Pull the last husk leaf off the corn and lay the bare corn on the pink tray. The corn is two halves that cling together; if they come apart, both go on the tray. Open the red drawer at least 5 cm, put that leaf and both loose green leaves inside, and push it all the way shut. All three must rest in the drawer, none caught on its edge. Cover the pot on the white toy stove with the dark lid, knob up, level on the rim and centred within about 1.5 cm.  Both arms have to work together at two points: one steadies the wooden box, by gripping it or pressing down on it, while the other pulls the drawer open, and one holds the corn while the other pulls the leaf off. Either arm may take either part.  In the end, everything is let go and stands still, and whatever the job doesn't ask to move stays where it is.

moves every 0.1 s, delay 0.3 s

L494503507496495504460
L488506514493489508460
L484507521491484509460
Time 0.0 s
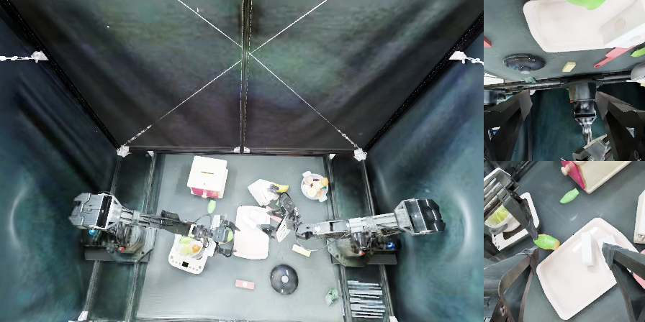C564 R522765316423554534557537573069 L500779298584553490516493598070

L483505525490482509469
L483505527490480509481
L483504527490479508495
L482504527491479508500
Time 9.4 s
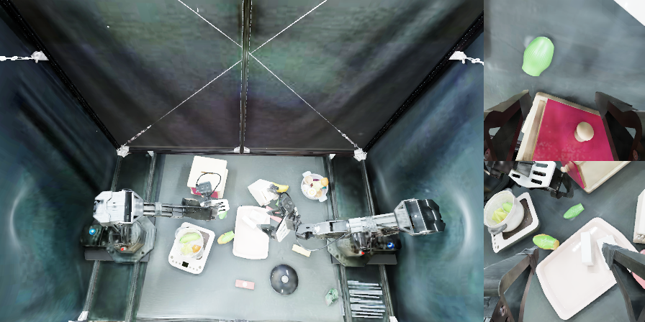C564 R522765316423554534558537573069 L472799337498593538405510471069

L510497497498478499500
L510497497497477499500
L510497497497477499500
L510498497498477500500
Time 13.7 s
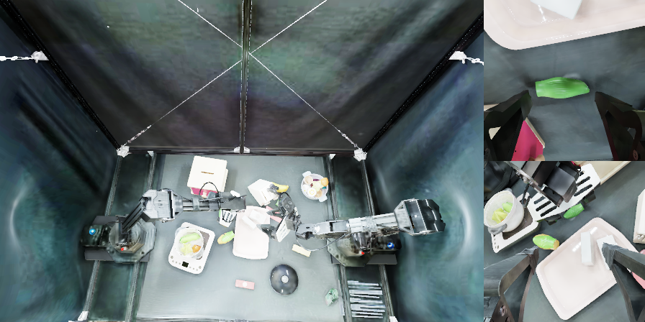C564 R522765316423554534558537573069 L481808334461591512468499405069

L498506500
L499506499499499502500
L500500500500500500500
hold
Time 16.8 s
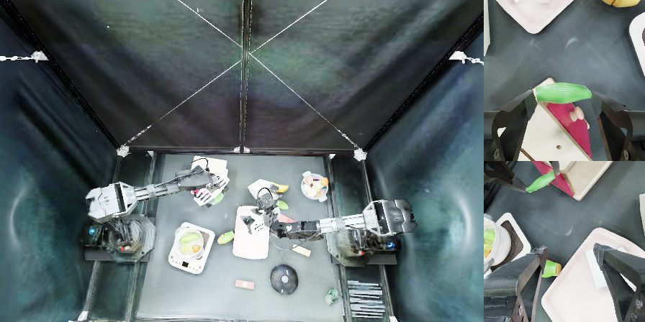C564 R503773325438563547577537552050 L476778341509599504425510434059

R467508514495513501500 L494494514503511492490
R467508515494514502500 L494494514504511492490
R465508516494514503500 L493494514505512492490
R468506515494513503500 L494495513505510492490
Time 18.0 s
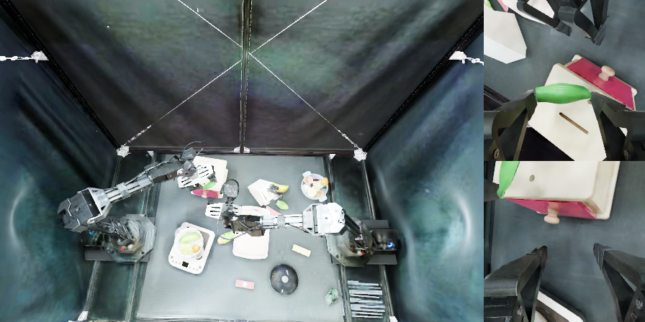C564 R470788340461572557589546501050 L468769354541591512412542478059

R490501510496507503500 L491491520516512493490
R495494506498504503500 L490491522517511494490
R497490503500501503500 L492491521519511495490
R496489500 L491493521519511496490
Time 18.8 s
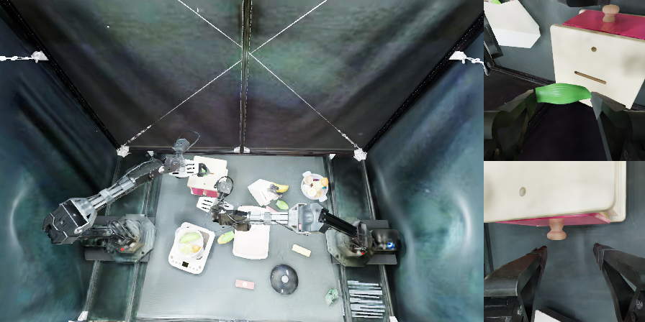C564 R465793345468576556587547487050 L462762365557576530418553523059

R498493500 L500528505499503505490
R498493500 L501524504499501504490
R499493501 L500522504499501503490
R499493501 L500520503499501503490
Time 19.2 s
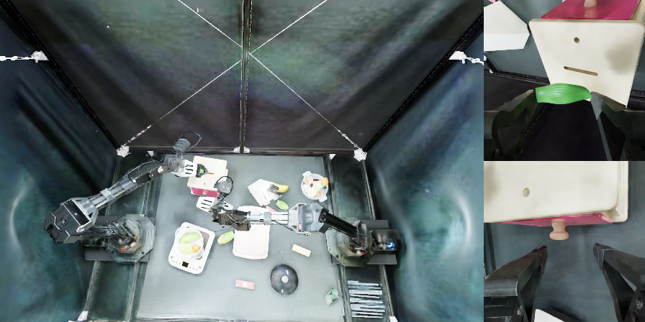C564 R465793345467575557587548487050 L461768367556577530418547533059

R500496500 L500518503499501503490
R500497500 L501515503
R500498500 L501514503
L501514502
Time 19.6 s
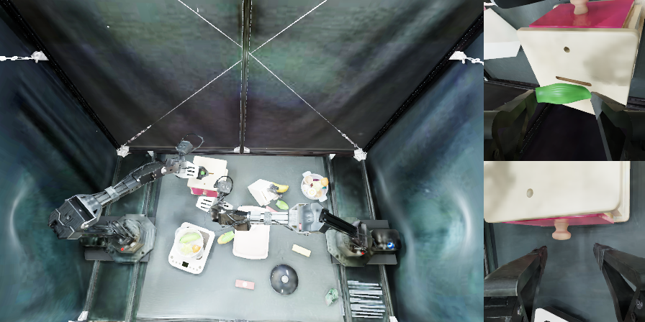C564 R465792345466575557587548487050 L461773368555579529417545533059

L501515503
L501513503
L500510503
L500508502
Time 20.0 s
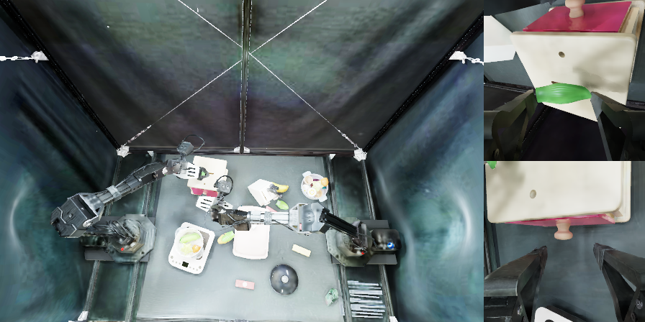C564 R464791345466575557586549487050 L461776368554579528417545534059

L500508502
L500508502
L501506503
L501505502
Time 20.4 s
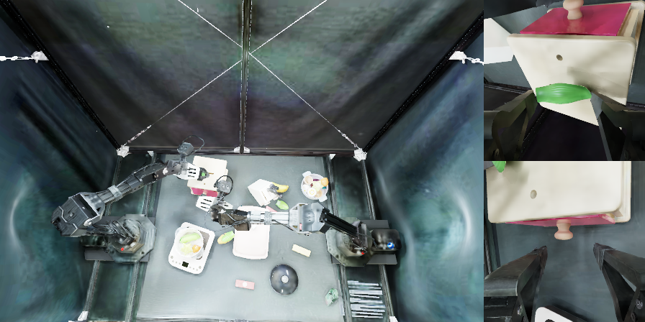C564 R464791345466575557586549488050 L461776368554579528417545534059

L500503502
hold
hold
hold
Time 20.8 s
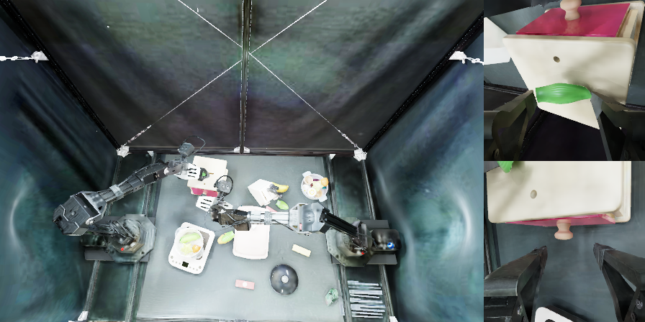C564 R464791345466575557586549488050 L461778368554579528417544534059

R497506505 L499503500
R495510509 L500503500
R494514512 L499504500
R496517510 L499504500
R496518509 L499504499
R497517507500501498500 L499503499
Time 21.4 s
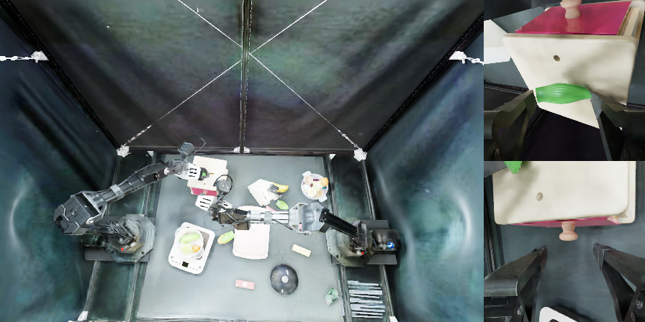C564 R463790346465574557585550488050 L461778369554579529417545534059

R497518506 L498504499
R497516507 L499504498
R497517508 L499504498
R498516508 L498503498
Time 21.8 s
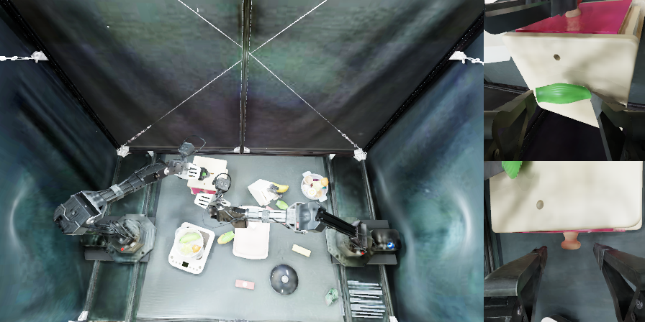C564 R461793349465574557585551487050 L461778369554579529417545534059

R500515506 L498503498
R501513503 L499504498
R500513501 L499503498
R500511502 L498504498
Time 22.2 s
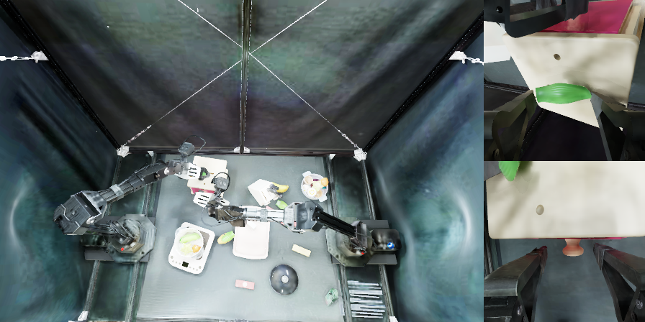C564 R461794351465574557585551487050 L461778369554579529417545534058

R500511501 L499503498
R501509501 L499503498
R501505501 L498504498
R501502501 L499503498
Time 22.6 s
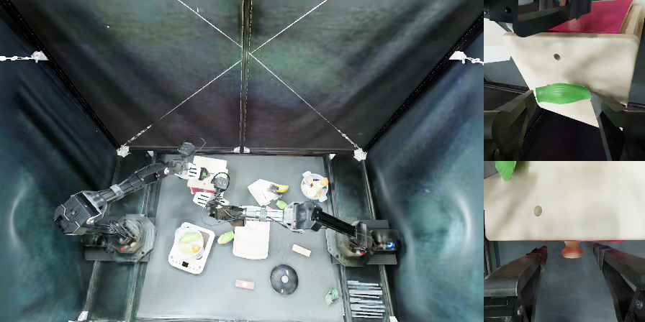C564 R460796351466574557586550487050 L461778369554579529417545534058

L499503498
L499503498
L499504498
L498504498
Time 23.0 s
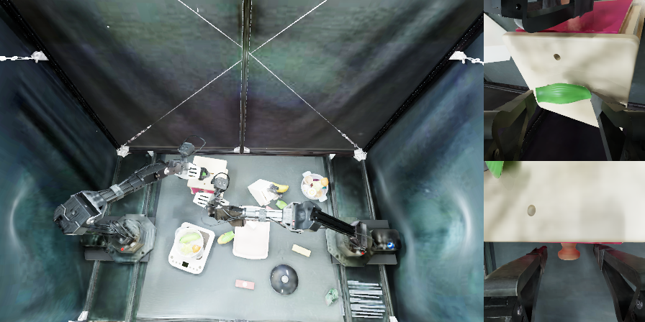C564 R460797351466575557586549487050 L461778369554579529417545534058

R500500501500500500460 L498503498
R500501501500500500460 L499503498
R501502500499500499464 L498503498
R501501499499500499477 L499503499
R501501499500500499477 L499503499
R501501499500500500477 L499503498
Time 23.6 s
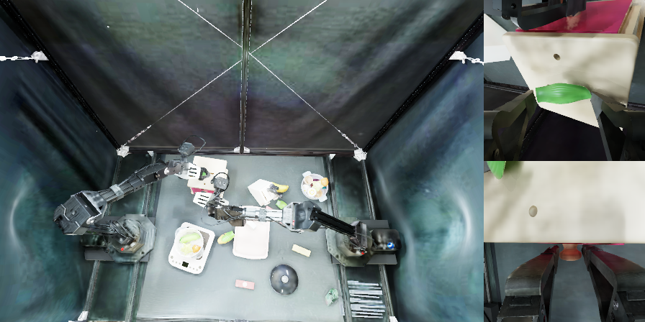C564 R460797351466575557586550487024 L461778369554579529417545534058

R499501488 L499503498
R497501476 L499503499
R495500465500500499490 L498503498
R494501458 L498503498
R496501469 L499503498
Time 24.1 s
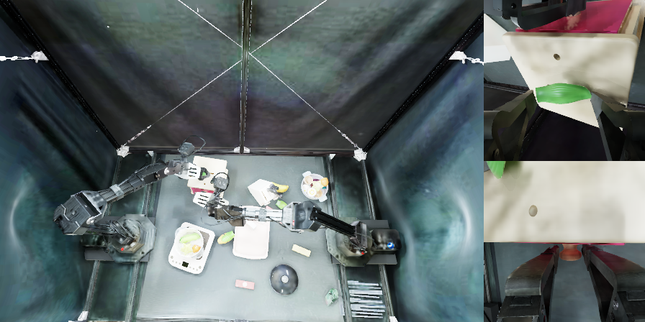C564 R460797350466575557586549487024 L461778369555579529417545534058

R496501472 L499503498
R496500476 L498504498
R496501474 L498503498
R496501478 L499503498
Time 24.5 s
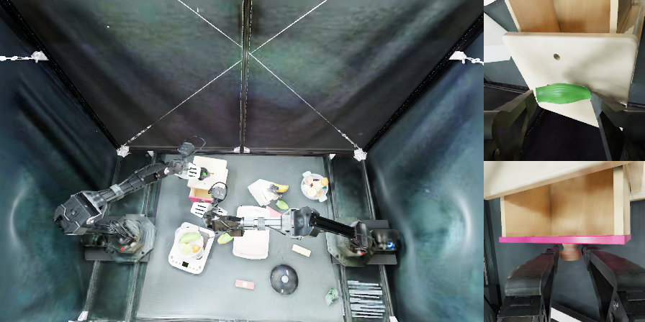C564 R459797340467575557586549487024 L461778369555579529417545534058

R497501479 L499503498
R497500483 L498504498
R497500483 L498503498
R497501483 L498503498
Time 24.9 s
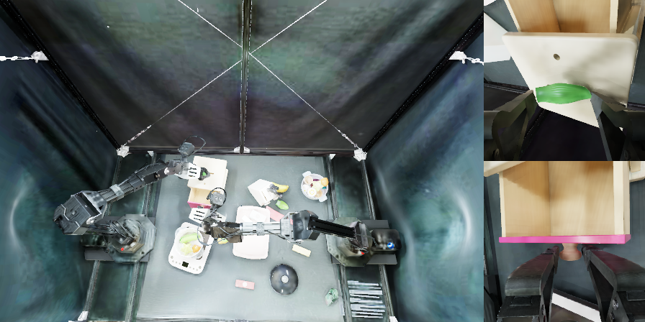C564 R458797334467575557586548487024 L461778369555579529417545534058

R498502484 L498503498
R497500484 L499503498
R497501484 L498504498
R498501486 L498503498
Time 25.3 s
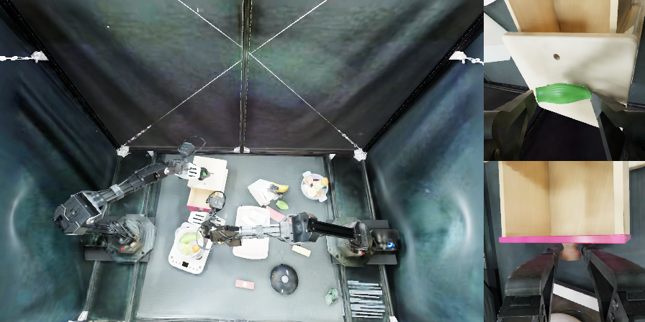C564 R457797331467575557587548486024 L461778369555579529417545534058

R497500488 L499503498
R498501491 L499503498
R498501492 L499503498
R498500492 L498503498
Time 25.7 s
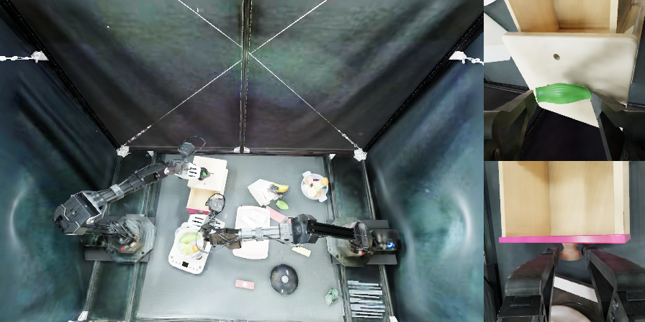C564 R457797329467575557587548486024 L461778369555579529417545534058

R499501492 L498504498
R498500493 L499503498
R498500494 L499503498
R499502495 L499503498
L499503498
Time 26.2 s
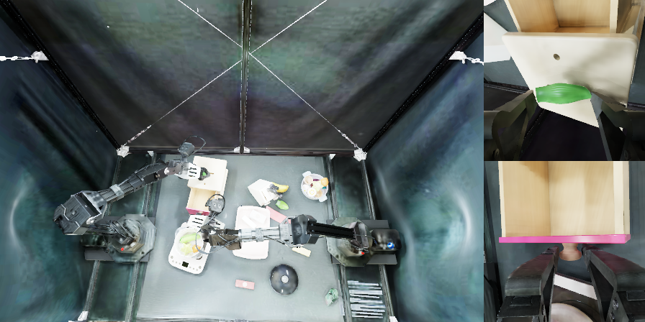C564 R457797328467575557587548486024 L461778369555579529417545534058

L498503498
L498503498
L499503498
R500500500500500501526 L499503498
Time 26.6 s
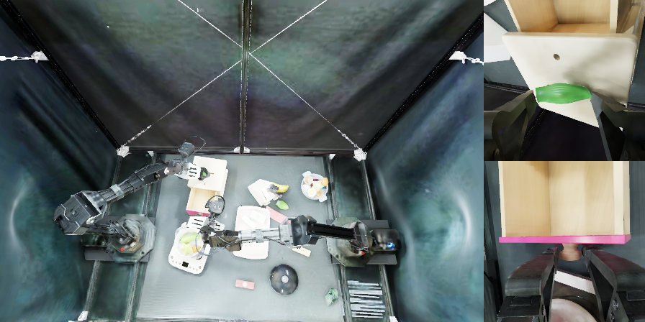C564 R457797327467575557586548487024 L461778369555579529417545534058

R500501500500500501526 L498503498
R501501501500500500522 L498503498
R502499504500501500505 L499503498
R502500505 L499503498
R502499505 L499503498
R501497506 L498504498
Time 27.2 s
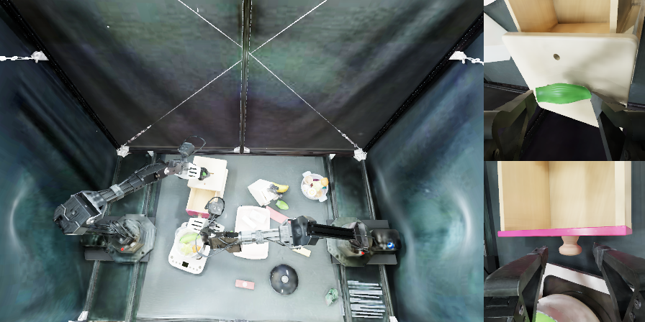C564 R456797325466575557586549487048 L461778369555579529417545534058

R506487495502498500500 L498503498
R510475487503497500500 L498503498
R517457476505493502500 L499491498500500499490
R522444465507490503500 L499477498501499497490
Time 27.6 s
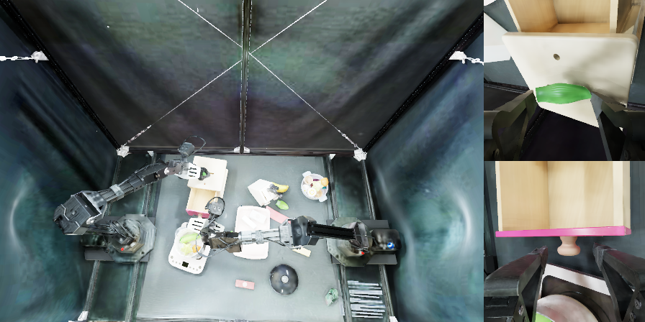C564 R457798325467575557587548487048 L461778369555579529417545534058

R531457470510488501500 L499468494500499497490
R536474482512489498500 L501460491500499497490
R533487493511491497500 L502463492500499497490
R533493499511491496500 L503478486496500501490
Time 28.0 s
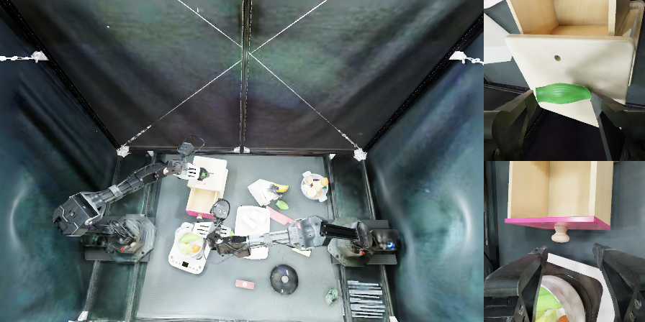C564 R466787318462571560588548499048 L460775367555579528417546532058

R536495502512490496500 L504491479492501505490
R533498500511491496500 L505495478492502506490
R533498498511490496500 L504499477492502508490
R536500499511488495500 L504501477491501510490
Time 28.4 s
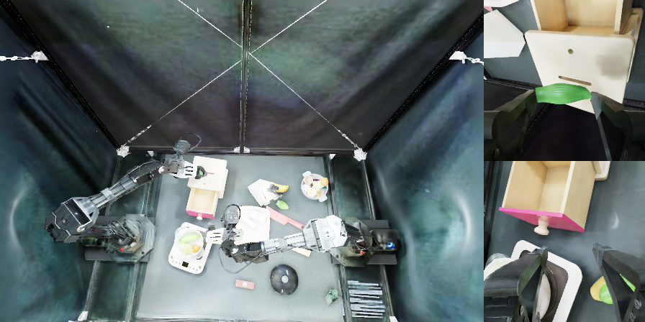C564 R478785318460564565590541515048 L459769363552582524415546527058

R534499499509489496500 L503502479492501509490
R535500499509488496500 L503502479493501510490
R538502500509488496500 L503502479494501511490
R535503499508488496500 L504502479495501511490
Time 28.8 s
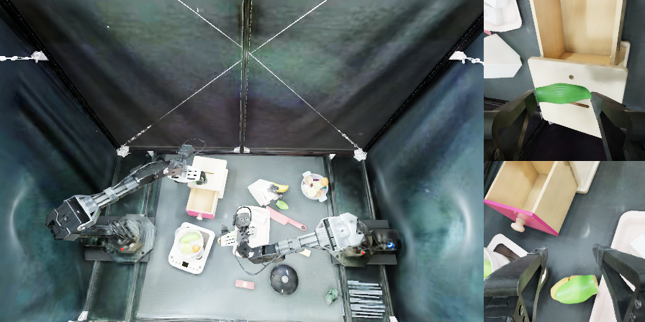C564 R490786318455558568589533531048 L459771355542590514411539522058

R536504500508488495500 L504500481496501511490
R538505502508487495500 L503501480496501511490
R539505502507487495500 L503500481497501511490
R539506504507487495500 L503502483497500512490
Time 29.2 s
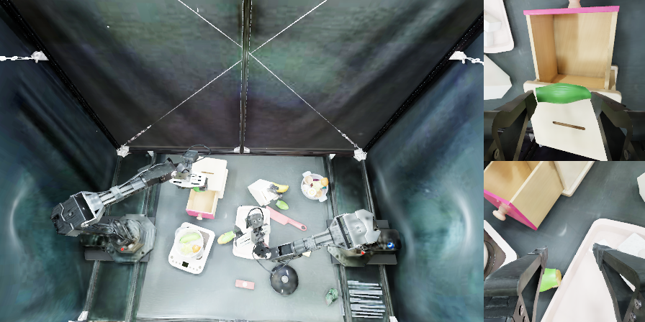C564 R503787319449554567585524546048 L459774349529596506406527519058

R540506506506488496500 L503504485498500512490
R541508508505489496500 L502505486498500512490
R528507507504493496500 L503501490500500507490
R528507512503495496500 L503502495500500505490
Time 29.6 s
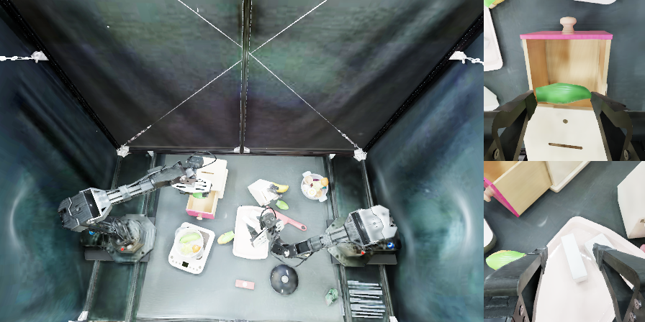C564 R516788320441551562578516561048 L459777343513599501402513518058

R533508516503495496500 L504504498500500505490
R539510519503495496500 L502506499499499506490
R527508514502497497500 L503503498500499504490
R527509516502499497500 L503498499
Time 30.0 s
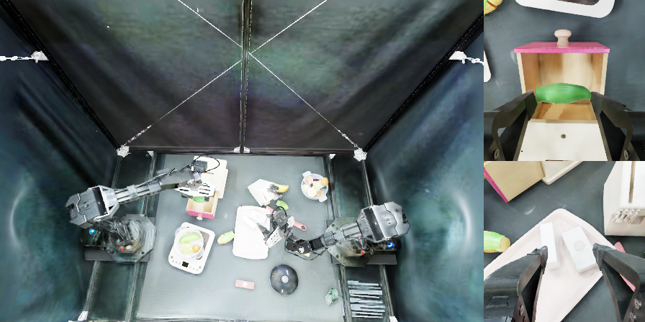C564 R526789323437551558572511568049 L458780340504600499402504517058

R530509520502500496500 L504495498
R536511525501501496500 L504494499
R526509519501501497500 L504494499
R525511517501501496500 L503495499
